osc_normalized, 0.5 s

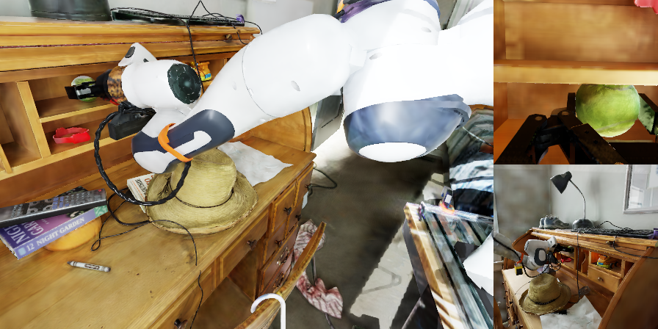R 948 -37 272, 95 -25 -19, 25 97 -1, 59. Camera 385 461 439, 24 -84 -48, -95 -31 6

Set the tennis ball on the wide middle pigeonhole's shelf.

[0.006, 0.006, 0.000, 0.003, -0.001, 0.002, -0.99]
